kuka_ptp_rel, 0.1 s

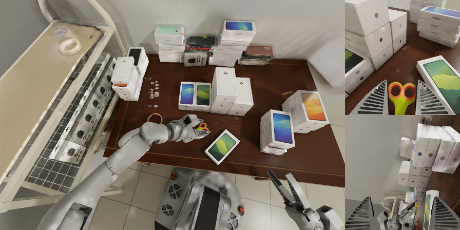R joints -87 -24 12 -78 86 -58 35, 313 -163 130, 68 73 10, 16 -2 -99, 119. L joints 60 47 24 -98 -35 48 -28, 410 165 75, 58 -51 -63, -66 -75 0, 55. Base. Camera 126 163 756, 37 24 -90, 42 -90 -7

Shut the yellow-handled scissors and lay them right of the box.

R: GRIP(120.0)
L: PTP_REL {A1 0.00, A2 -2.80, A3 -0.39, A4 -1.38, A5 -0.49, A6 2.94, A7 4.67}
L: GRIP(49.8)
